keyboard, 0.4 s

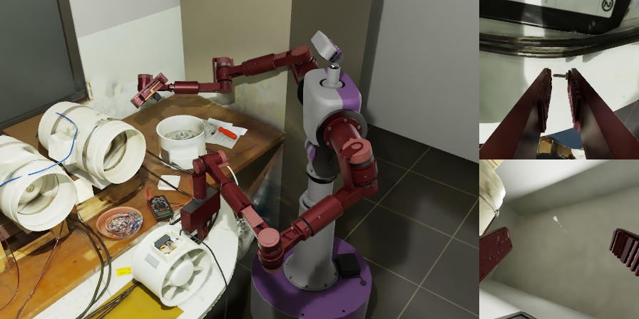R -335 839 1720, 29 -53 -80, 69 -46 56, 92. L -132 1211 1296, 1 100 -1, 58 0 81, 14. Camera 1235, 0 56 83, 100 0 0

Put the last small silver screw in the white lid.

L> a5 r2 w7 e1 j1 x1
